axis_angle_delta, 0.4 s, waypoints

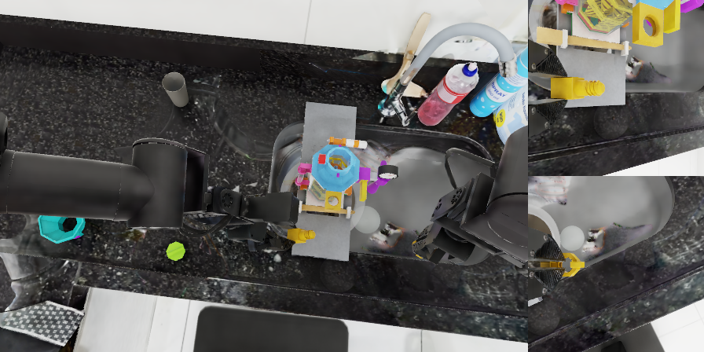R 297 -234 144, -1 -1 -100, -90 43 1, 6. L 299 16 77, 0 -58 -82, -100 -1 1, 25. Camera 160 48 884, 31 4 -95, 12 -99 0

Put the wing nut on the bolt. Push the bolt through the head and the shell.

right position: 4.4 11.7 5.5; rotation: -0.16 -0.21 0.96 3.6; gripper: 0.0
left position: 3.3 -4.1 0.1; rotation: -1.00 -0.01 0.00 28.3; gripper: 0.9
